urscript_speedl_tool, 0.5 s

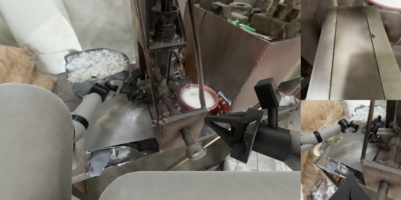R 133 277 201, -73 30 61, 68 24 70, 0. L -31 512 550, 82 50 28, 32 0 -95, 69. Base. Camera 640, 0 72 70, 100 1 0

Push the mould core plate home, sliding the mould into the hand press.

speedl(in_tool([0.000, 0.000, 0.000, 0.00, 0.00, 0.00]), a=5) # right
rq_move(255) # right
speedl(in_tool([-0.008, -0.005, -0.038, 0.02, 0.01, 0.03]), a=5) # left
rq_move(56) # left
set_base([0.000, 0.000, -0.004])
